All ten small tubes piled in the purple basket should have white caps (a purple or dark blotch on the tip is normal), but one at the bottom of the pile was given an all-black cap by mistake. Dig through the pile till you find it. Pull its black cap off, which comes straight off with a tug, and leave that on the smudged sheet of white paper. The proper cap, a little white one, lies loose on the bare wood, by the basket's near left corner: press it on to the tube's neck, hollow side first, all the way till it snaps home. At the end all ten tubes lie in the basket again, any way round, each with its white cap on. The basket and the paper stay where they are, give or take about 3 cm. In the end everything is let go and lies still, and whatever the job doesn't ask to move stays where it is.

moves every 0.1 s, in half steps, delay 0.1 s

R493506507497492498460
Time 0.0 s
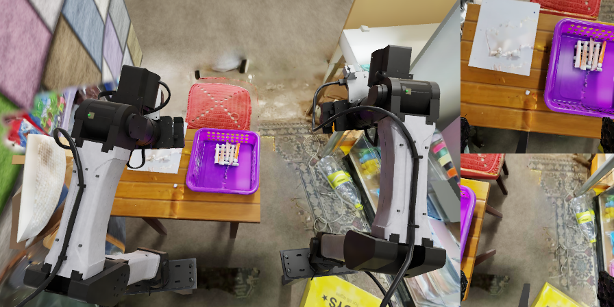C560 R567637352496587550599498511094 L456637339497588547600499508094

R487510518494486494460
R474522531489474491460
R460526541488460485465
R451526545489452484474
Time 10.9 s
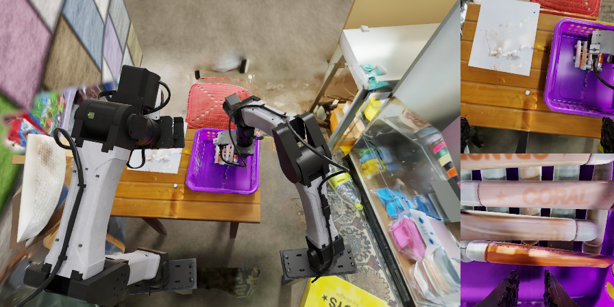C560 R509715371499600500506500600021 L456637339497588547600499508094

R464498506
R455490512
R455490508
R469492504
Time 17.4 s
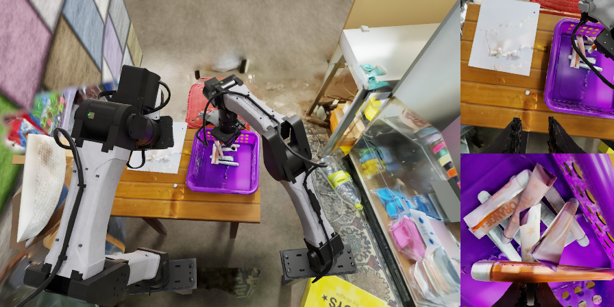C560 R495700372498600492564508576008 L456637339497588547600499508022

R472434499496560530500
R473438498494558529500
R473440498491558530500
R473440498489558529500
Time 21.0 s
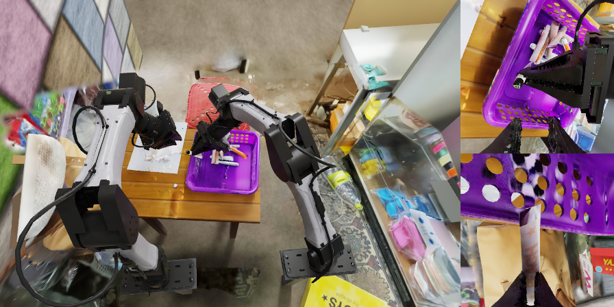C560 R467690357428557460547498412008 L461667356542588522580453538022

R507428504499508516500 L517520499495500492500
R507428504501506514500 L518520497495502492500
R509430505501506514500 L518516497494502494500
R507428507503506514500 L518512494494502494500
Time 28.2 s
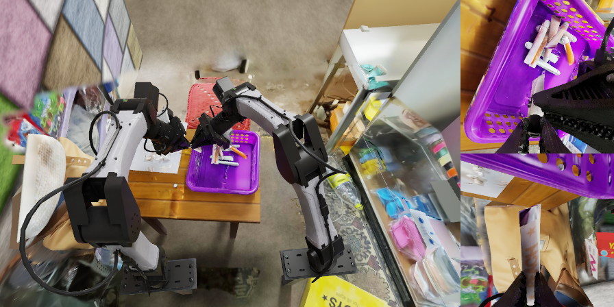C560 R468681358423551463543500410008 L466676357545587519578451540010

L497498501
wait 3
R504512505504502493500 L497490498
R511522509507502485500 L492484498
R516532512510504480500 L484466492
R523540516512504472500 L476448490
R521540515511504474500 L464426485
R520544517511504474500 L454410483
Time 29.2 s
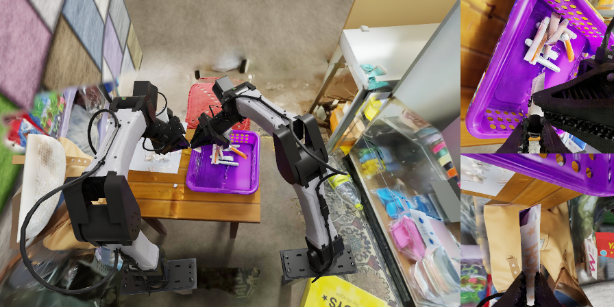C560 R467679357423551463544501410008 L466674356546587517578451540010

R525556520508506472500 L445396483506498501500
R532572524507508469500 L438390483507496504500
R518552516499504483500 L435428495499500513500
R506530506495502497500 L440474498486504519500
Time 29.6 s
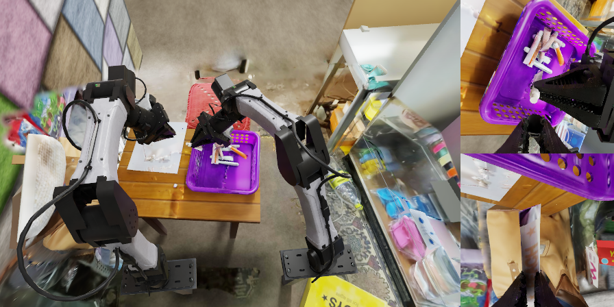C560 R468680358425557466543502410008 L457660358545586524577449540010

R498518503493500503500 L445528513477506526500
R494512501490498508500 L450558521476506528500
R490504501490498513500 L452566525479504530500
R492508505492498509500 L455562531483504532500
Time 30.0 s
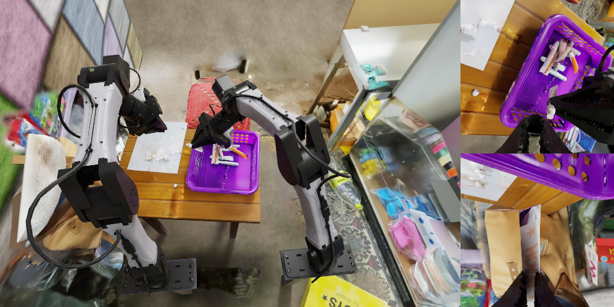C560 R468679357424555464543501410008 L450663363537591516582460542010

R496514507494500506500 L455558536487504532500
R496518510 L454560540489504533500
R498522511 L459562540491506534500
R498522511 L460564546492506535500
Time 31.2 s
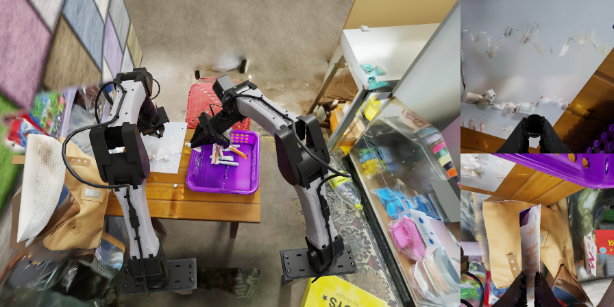C560 R468678357422551462544500410008 L437698379506600499590495542010

R497514505 L489566503497504512500
R497512505 L493560496498502511500
R497512505 L493550500499502509500
R497512505 L493542500499502509500
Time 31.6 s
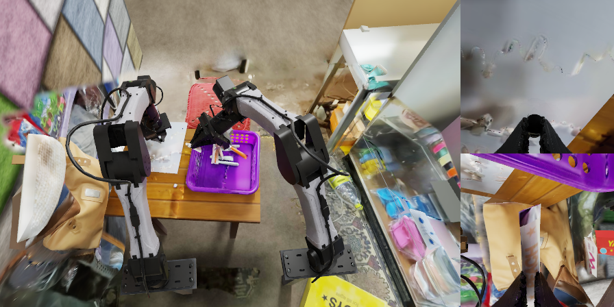C560 R468679357423551462544500410008 L436707380504600498591497542010

R497512505 L494530501499502509500
R497512505 L495528497499502509500
R498510503 L494530494498502508500
R499506502 L495532492496502507500
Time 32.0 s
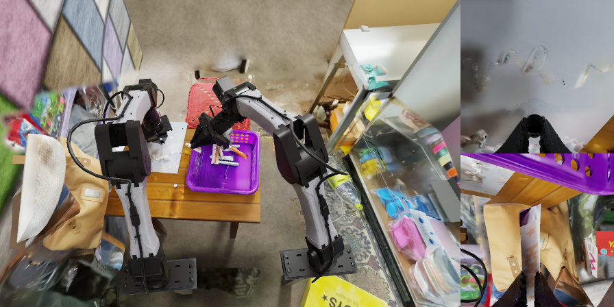C560 R468680357423551462544500410008 L436710380503600500591497542010

R499504502 L494528494498502508500
R499504502 L495526492498502508500
L496524491496502507500
L495520492496502507500
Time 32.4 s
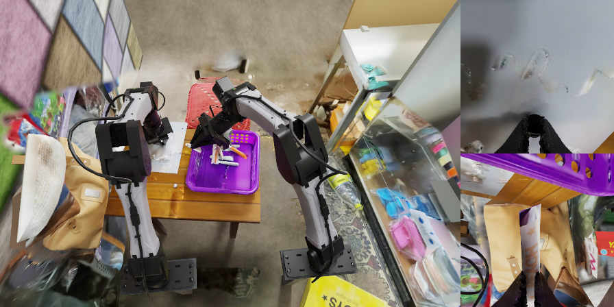C560 R468680358422551462544500410008 L436713380503600500591497542010

L494516494496502507500
L495516492496502507500
L495514492496502507500
L495514492496502507500
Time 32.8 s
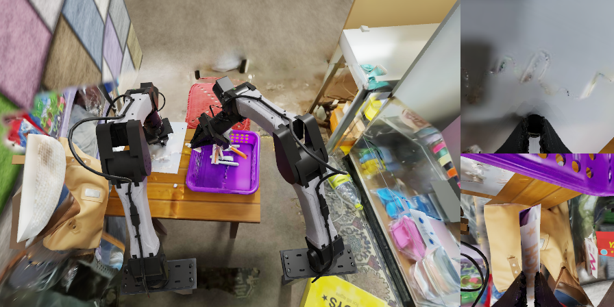C560 R467680358422551462544500410008 L436714381503600500591497542010

L495514490496502507500
L495514490495502509500
L495512490495502509500
L495512490495502509500
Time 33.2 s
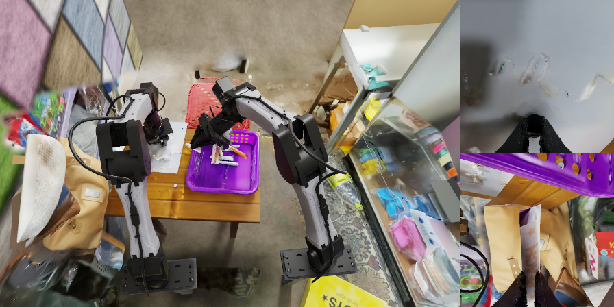C560 R467681358422551462544500410008 L436714381503600500591497542010

L495512490496502507500
L495512490496502507500
L495512490494502506500
L495510490494502506500
L495510490494502506500
L495510490496502507500
L496510491496502507500
L496510491494502506500
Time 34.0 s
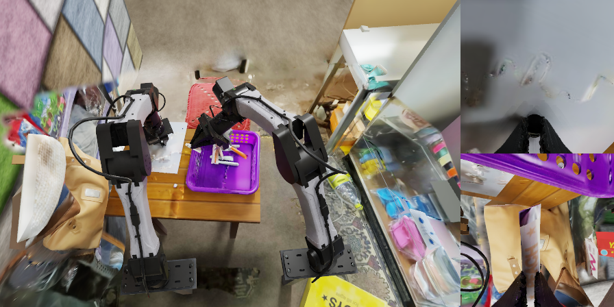C560 R467681358422551462544500410008 L436714381503600500591497542010

L496508491494502506500
L496508491496502507500
L496506491496502507500
L496504491496502507500
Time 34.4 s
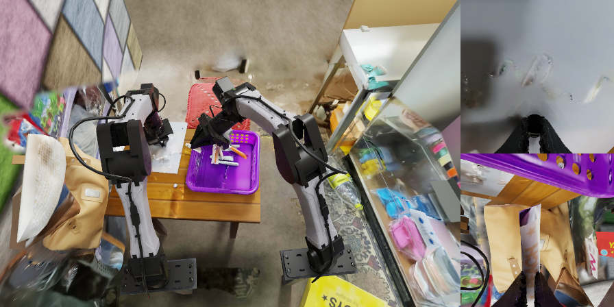C560 R467681358422551462544500410008 L436715381503600500591498542010

L496504491497502505500
L498504492497502505500
L498504492497502505500
L496504491497502505500
L498504492497502505500
L498504492497502505500
L498502492497502505517
L496500491497502505517
L495484492497502505511
L491464492495500504500
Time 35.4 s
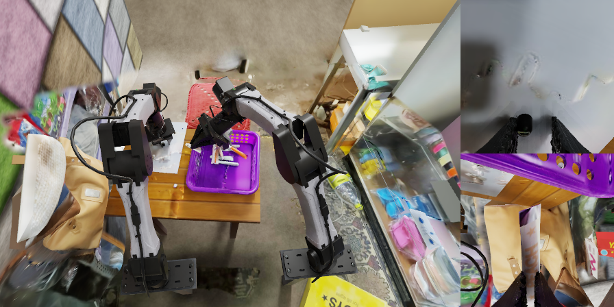C560 R467681358422551462544500410008 L437715381503600501591497541026

L493428489502502501500
L496392488507506500500
L500384469519514495500
L504370460532522494500
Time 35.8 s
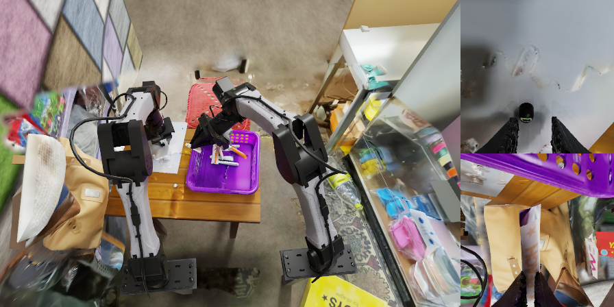C560 R467681358422551462544500410008 L437711380503600500592497539026

L507384446542528493500
L510410452546530493500
L516440456550534495500
L517452461551534496500
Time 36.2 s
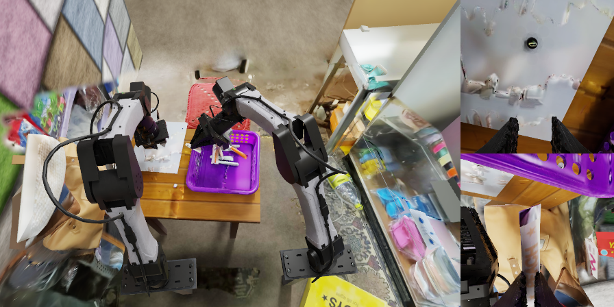C560 R467681358422551462544500410008 L439698368507599511596490527026

L520458460557536500500
L519456465561536500500
L519462465562536503500
L519468465563536504500
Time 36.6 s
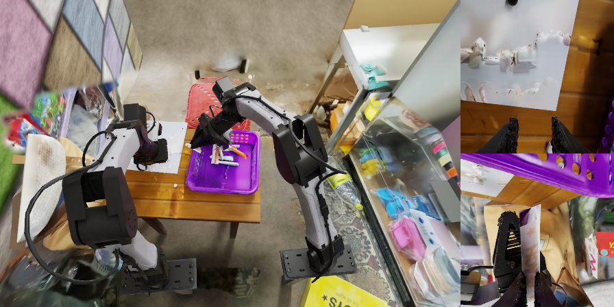C560 R467681358422551462544500410008 L442697355512596527598485509026

L522478464561536507500
L523484463563536508500
L523490470562534510500
L521492478559530511500
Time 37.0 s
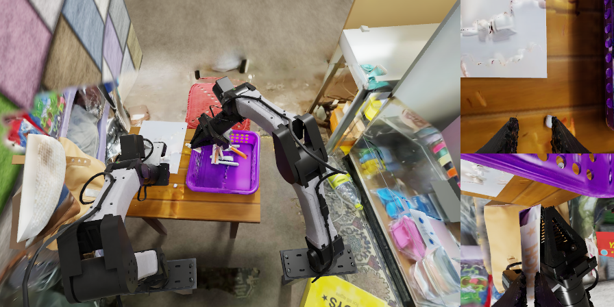C560 R467681358422551462544500410008 L446700342516589544599487490026

L519486493552526511500
L515486507546520509500
L510486513540516508500
L508488514535512505500
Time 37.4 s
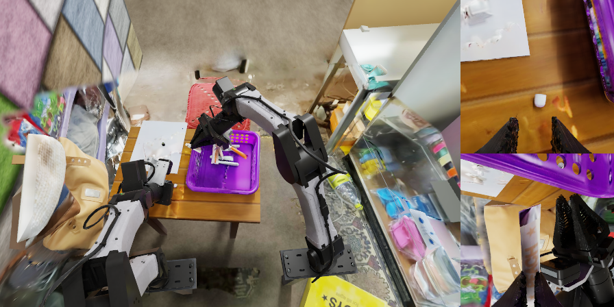C560 R467681358422551462544500410008 L449705335519582555597493478026

L508486514532510505500
L506480518530508504500
L506480520527506502500
L506482520525506501500
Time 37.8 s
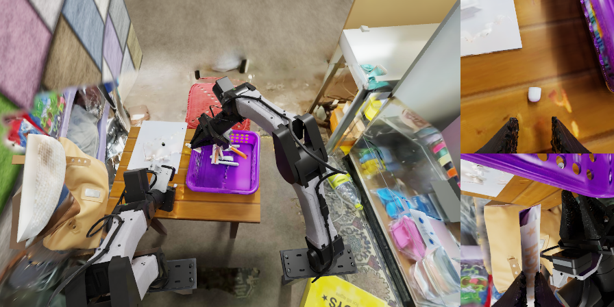C560 R467681358422551462544500410008 L450708334519579558596496474026

L506484520522506502500
L506486518521506501500
L506484518518504502500
L506486518516504501500
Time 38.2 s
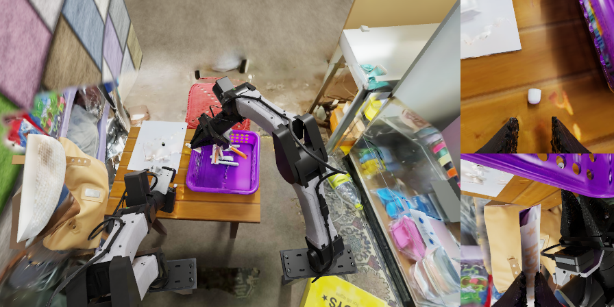C560 R467681358422551462544500410008 L450709334519577561596497473026

L505486515516504501500
L505486515514504499500
L506486513514502499500
L505484515514504499500
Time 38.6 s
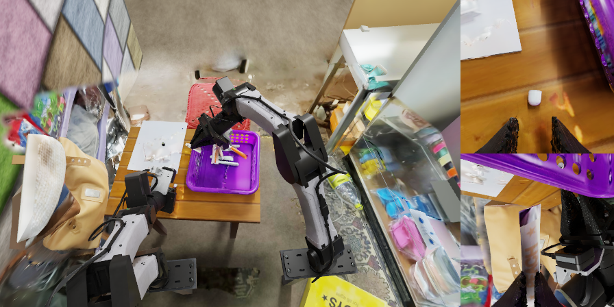C560 R467681358422551462544500410008 L450709334519576562596498473026

L506484513512502500500
L506484513512502500500
L506484513512502500500
L503484514512502500500
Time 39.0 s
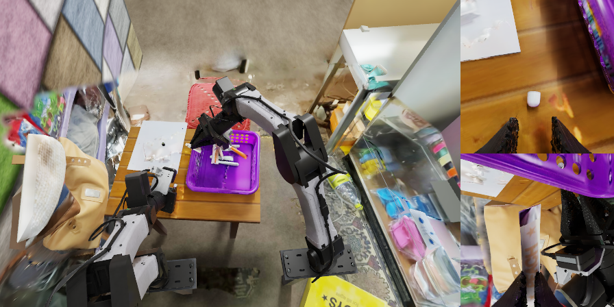C560 R467681358422551462544500410008 L450709335519576562596498472026

L502482513512502500500
L502482513512502500500
L502482513512502500500
L502484513512502500500
L502482513512502500500
L502484513512502500500
L503484511512502500500
L503484511512502500500
L503484511510502499500
L503484511510502499500
L503484511510502499500
L503486511510502499500
L503486511510502499500
L504486509510502499500
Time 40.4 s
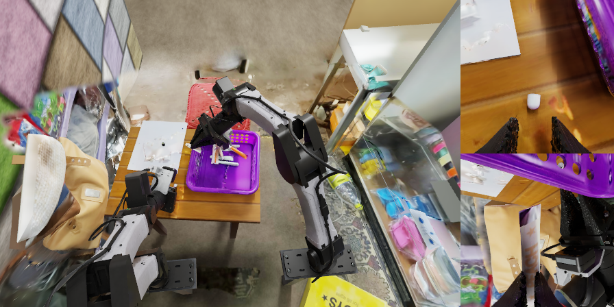C560 R467681358422551462544500410008 L450709335520575563596498472026

L502488508509502501500
L503488507507502500500
L501490506507500500500
L503494511507502500496
L504500517507502500500
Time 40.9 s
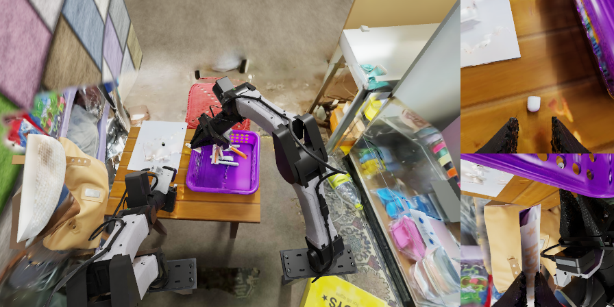C560 R467681358422551462544500410008 L450709335520575564596499472026

L505508522507502500500
L507512523507504500500
L507508523509504501500
L506502520509502501500
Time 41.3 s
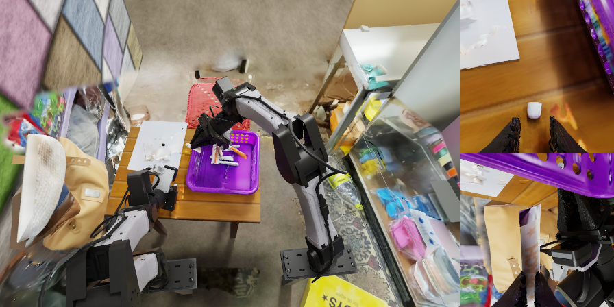C560 R467681358422551462544500410008 L450711337520575563596498471023

L506502518509502501500
L505504515509502501500
L503504511507500500500
L504502509507500500500
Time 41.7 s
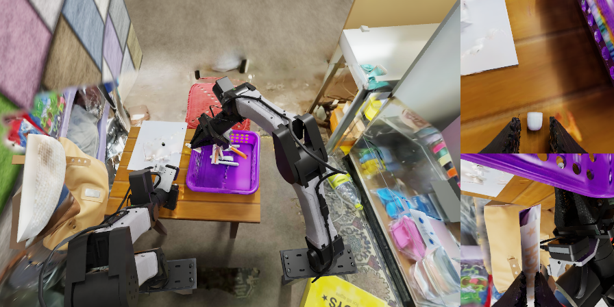C560 R467681358422551462544500410008 L451713339521574564595499470023

L503500511507500500500
L502500508
L504500505
L503500502
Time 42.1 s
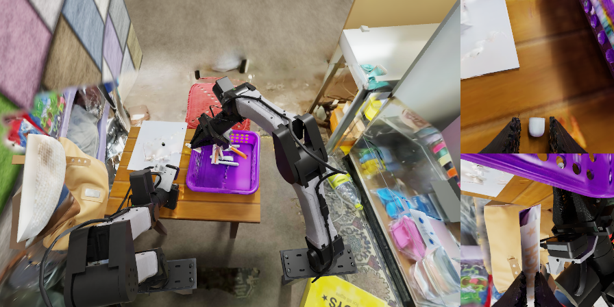C560 R467681358422551462544500410008 L451713340521573565595499470023

hold
hold
hold
hold
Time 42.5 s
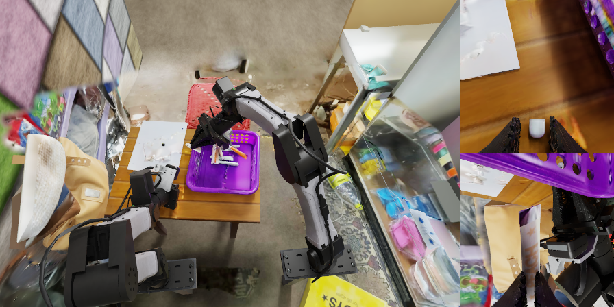C560 R467681358422551462544500410008 L451713340521573565595499470023

hold
hold
hold
hold
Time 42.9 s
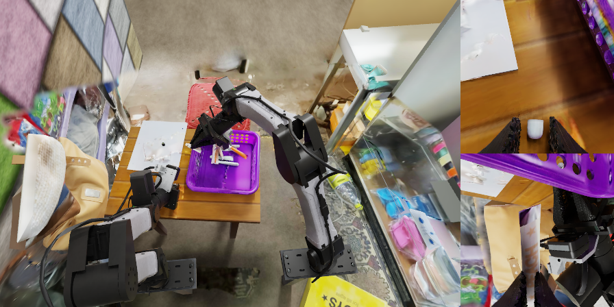C560 R467681358422551462543500410008 L451713340521572566595500469023

hold
L500502500500500500495
L500502500500500500495
L500502500500500500492
L501502498500500500492
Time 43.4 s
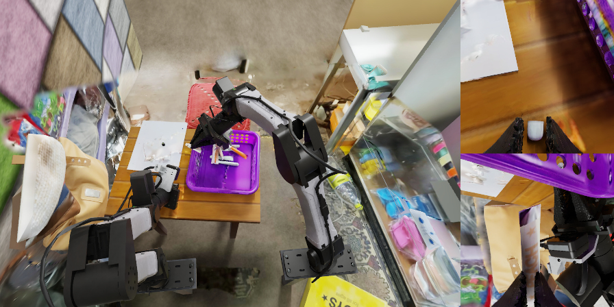C560 R467681358422551462543500410008 L451713340521572566595500470018

L501502498498500499493
L501502498497500501495
L499502497497500501495
L499502497497500501495
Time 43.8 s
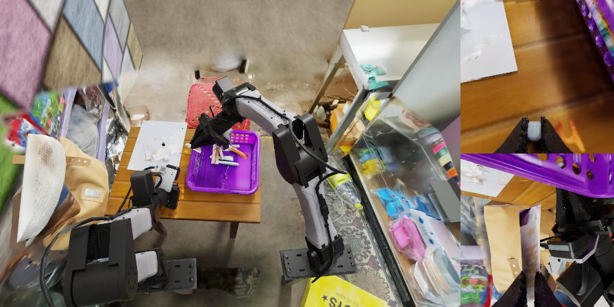C560 R467681358422551462543500410008 L451713340521572566595500469011

L498502499497500501495
L498502499497500501506
L497502498
hold
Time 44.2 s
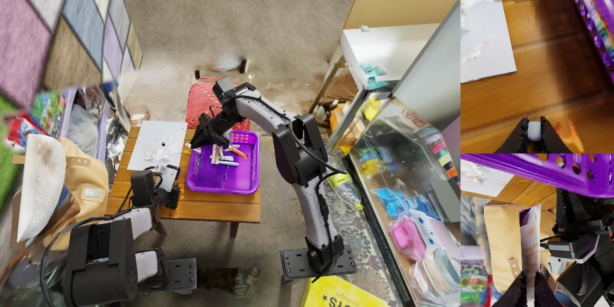C560 R467681358422551462543500410008 L452713340521572566595500469011

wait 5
L499496497491496499500
L499490497484492499500
L495480497471484498500
L492468498461478499500
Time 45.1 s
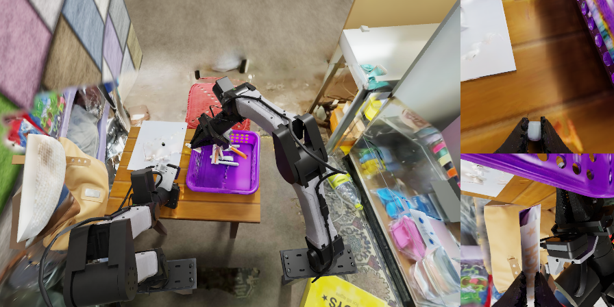C560 R467681358422551462543500410008 L452713340521575563595498470011

L489464498456474499500
L486470492452470501500
L488490478446468500500
L487506471441468501500
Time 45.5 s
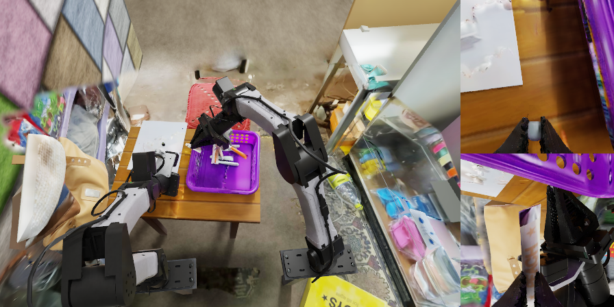C560 R467681358422551462543500410008 L452706343518584551598491480011

L487514468439468500500
L488510469441468501500
L489506472442470502500
L490504475444470503500
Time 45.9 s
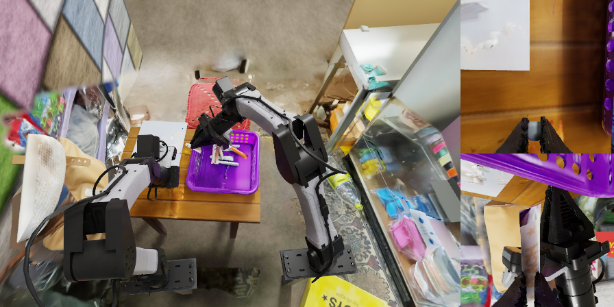C560 R467681358422551462543500410008 L451707342515595529599486496011

L489504472444470503500
L490504470444472503500
L492504467442472502500
L493504465441472504500
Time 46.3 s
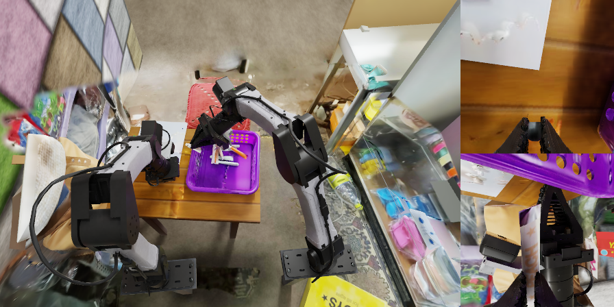C560 R467681358422551462543500410008 L450707344514599509598485512011

L493502465441472504500
L494500461440472503500
L494506461438472502500
L493510458441474501500
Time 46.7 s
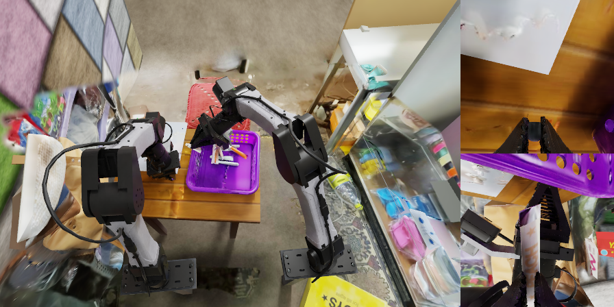C560 R467681358422551462543500410008 L450709344515598487596489527011

L495508455450480502500
L495504455457482502500
L497500458461484499500
L498500466465486500500
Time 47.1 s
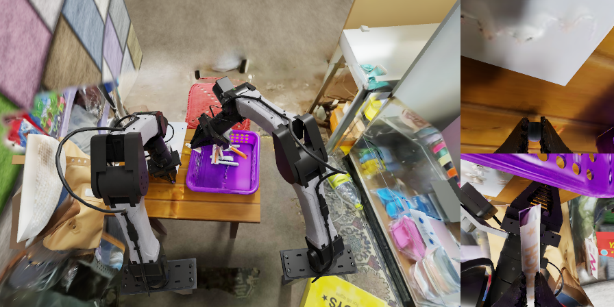C560 R467681358422551462543500410008 L450712343516594471593495537011

L499504467468488499500
L499504467472490499500
L501502468475492499500
L501504468478494498500
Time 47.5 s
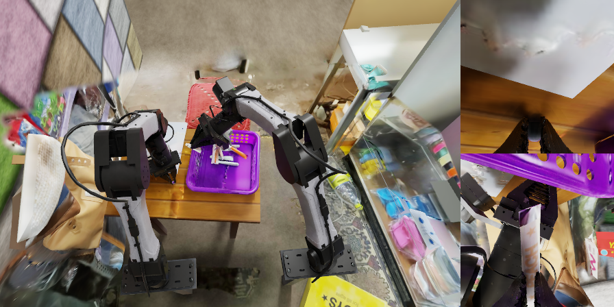C560 R467681358422551462543500410008 L449714343518592466591498541011

L501504468479496499500
L501504468481496500500
L501504468481496500500
L501504468481496500500
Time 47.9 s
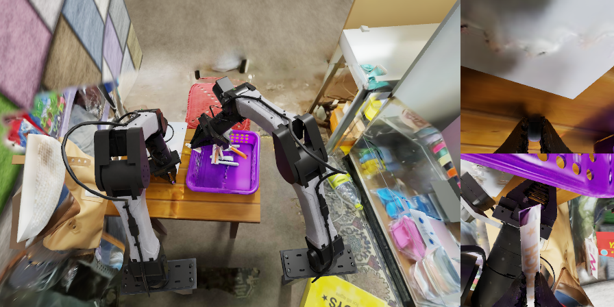C560 R467681358422551462543500410008 L449714343518592465591498541011

L499504467481496500500
L501504468481496500500
L500504469482498498500
L500504469482498498500
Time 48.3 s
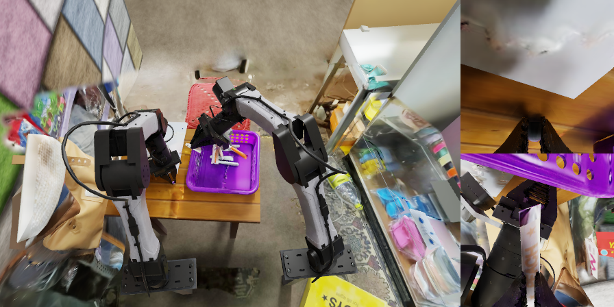C560 R467681358422551462543500410008 L449714343518592465591498542011

L500504469482498498500
L499504471484500499500
L499504471484500499500
L499500486493500500514
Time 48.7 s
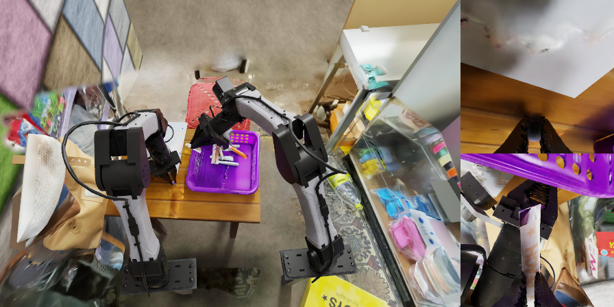C560 R467681358422551462543500410008 L450714343519591464590498543011

L499498497498500499513
L500498500500500500509
L498496499
L497494498
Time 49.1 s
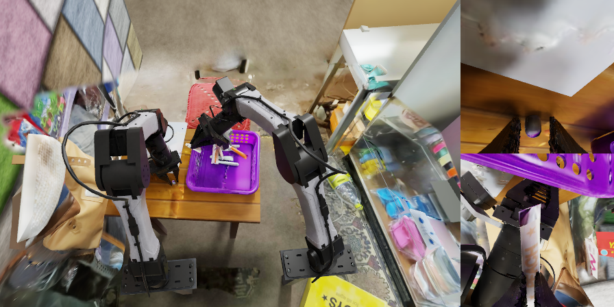C560 R467681358422551462543500410008 L450714343520591464590497543023

L497488498511500509500
L495484497521500515500
L495484497531500522500
L494482499538500526500
L495484509544500527500
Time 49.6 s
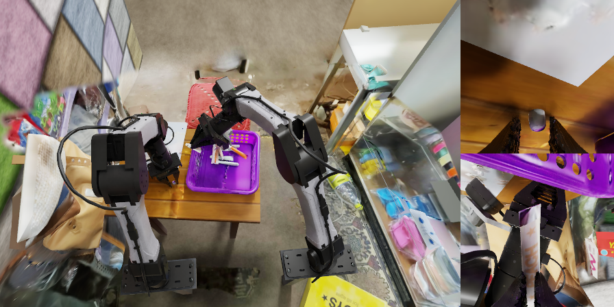C560 R467681358422551462543500410008 L450713340517594471590497544023

L492486516548500529500
L489494521543498526500
L487500525536498522500
L485502524529498518500
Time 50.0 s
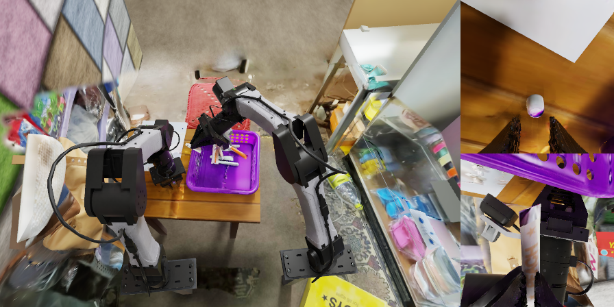C560 R467681358422551462543500410008 L451713339508599487590499543023

L486500522523498516500
L486498519519498514500
L487498518516498512500
L487498518514500511500
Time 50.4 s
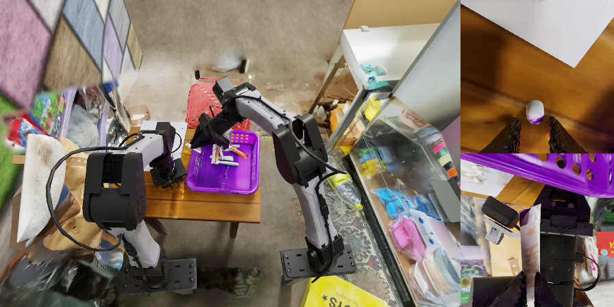C560 R467681358422551462543500410008 L451714339505600492590499544023

L487498518513500510500
L487498518513500510500
L487498518513500510500
L487498518513500510500
L488498516513500510500
L488498516513502510500
L488498516513502510500
L488498516513502510500
L488498516513502510500
L488498516513502510500
L488498516513502510500
L487498518513502510500
L488498516513502510500
L488498516513502510500
L487498518513502510500
L487498518513502510500
L488498516513502510500
L488498516513502510500
L488498516513502510500
L488498516513502510500
L488498516513502510500
L488498516513502510500
L488498516513502510500
L487488520513502510500
L490480524513502510500
L489484526513502510500
L488490528513502510500
L488492530514502511500
L489494529513502510500
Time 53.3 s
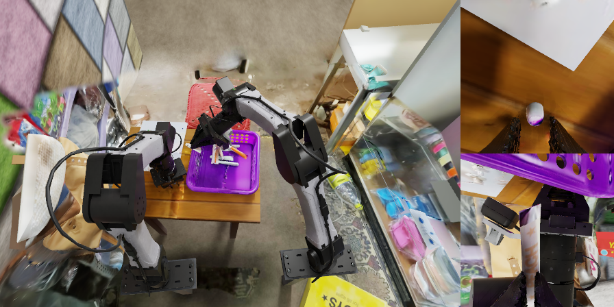C560 R467681358422551462543500410008 L451714340504600493590499544023

L489496526511500509500
L491496523511500509500
L490496520509500508500
L491496518509500508500
